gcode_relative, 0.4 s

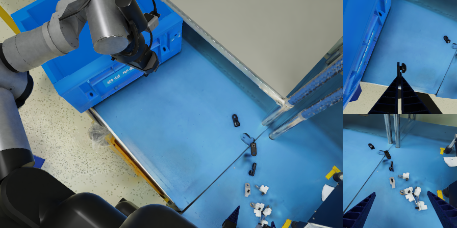R 248 -218 105, 82 13 -56, 17 -98 2, 103. L 402 271 246, 20 -15 -97, 10 -98 17, 7. Camera 166 25 1012, 21 15 -97, 56 -83 0

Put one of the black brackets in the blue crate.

T2 G91 G1 X8.6 Y52.9 Z20.5 A1.5 B0.1 C1.0 S0.0
